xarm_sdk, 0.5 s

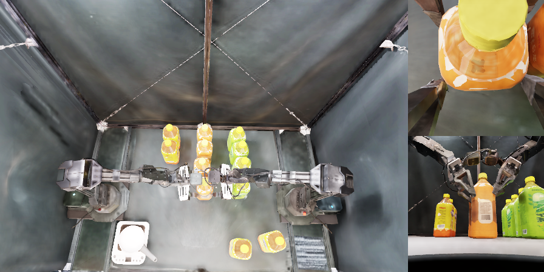R 55 -41 145, -1 60 -80, 100 1 -1, 69. L 53 28 134, 3 -63 -78, 100 5 0, 69. Camera -214 13 1251, 43 -1 -90, 1 -100 2
right.set_servo_cartesian([55.2, -41.2, 145.4, -179.3, -37.0, 89.9])
right.set_gripper_position(850)
left.set_servo_cartesian([52.6, 28.0, 133.8, 180.0, 38.8, 92.7])
left.set_gripper_position(850)

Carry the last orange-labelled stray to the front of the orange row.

right.set_servo_cartesian([54.0, -50.6, 163.9, -179.4, -37.5, 90.0])
left.set_servo_cartesian([51.7, 43.6, 152.9, 179.7, 39.2, 92.4])
